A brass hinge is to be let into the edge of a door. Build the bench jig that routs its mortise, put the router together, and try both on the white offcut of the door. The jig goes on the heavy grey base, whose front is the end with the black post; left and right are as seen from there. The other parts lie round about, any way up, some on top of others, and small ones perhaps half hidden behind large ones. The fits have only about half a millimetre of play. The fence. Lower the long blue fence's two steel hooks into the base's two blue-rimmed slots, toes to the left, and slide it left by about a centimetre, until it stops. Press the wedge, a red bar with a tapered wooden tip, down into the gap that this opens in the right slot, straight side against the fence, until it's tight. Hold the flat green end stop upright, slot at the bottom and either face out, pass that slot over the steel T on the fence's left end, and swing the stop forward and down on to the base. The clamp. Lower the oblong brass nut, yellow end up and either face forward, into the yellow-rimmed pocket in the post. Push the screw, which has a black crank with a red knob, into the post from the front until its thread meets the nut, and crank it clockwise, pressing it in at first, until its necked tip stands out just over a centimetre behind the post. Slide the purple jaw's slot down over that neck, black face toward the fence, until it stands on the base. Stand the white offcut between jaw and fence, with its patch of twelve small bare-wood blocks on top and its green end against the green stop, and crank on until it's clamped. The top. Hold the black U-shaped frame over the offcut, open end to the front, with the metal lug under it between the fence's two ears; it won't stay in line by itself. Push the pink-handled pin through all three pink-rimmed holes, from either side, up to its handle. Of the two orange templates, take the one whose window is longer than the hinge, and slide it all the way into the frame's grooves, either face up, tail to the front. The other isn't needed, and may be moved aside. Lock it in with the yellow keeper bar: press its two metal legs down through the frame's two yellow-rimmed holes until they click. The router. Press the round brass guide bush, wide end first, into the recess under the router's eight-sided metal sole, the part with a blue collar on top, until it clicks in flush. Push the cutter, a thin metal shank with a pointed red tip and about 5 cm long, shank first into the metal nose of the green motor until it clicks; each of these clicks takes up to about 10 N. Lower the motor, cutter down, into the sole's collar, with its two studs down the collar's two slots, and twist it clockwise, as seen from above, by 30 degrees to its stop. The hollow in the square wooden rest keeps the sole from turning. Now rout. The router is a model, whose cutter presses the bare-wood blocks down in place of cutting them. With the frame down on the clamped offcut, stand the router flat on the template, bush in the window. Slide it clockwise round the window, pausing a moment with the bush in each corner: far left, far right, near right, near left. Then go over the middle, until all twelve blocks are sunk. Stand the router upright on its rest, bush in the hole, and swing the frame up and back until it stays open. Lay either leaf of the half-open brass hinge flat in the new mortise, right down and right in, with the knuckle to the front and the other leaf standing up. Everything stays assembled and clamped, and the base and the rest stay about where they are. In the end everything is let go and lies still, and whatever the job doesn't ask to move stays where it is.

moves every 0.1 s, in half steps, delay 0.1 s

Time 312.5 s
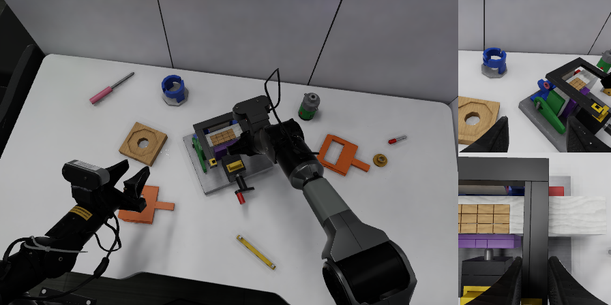C568 R511692337482590541593502537018 L451668311541542581591481464044

R490492522513500504490
R491488522513500504490
R491484522511500504490
R491480522513500504490
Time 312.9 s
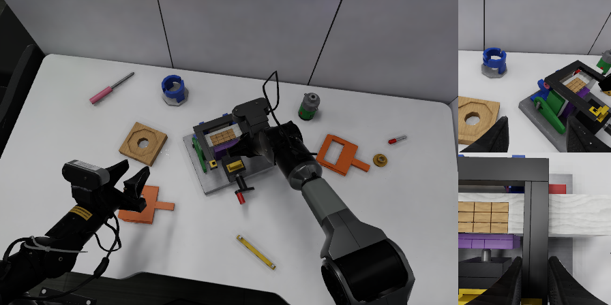C568 R511694337482590541593501537018 L451668311541542581591481464044

R491480522513500504490
R491478522513500504490
R493480517511500504490
R494484511507500503490
